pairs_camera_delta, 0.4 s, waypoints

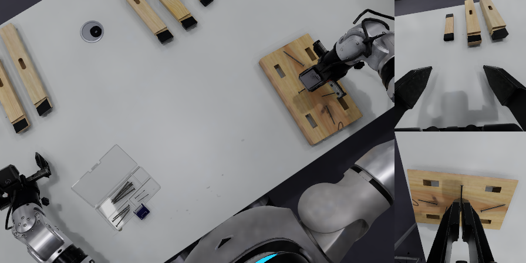R 245 -101 729, -21 31 93, -54 -83 15, 1. L -393 76 739, -48 -59 65, 85 -48 19, 85. Camera 773, 0 -18 -98

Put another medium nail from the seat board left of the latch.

R: position x=-153 y=+24 z=-16 rotation rx=+0.6 ry=-3.7 rz=-3.6 grip=-1 | L: position x=+0 y=+0 z=+0
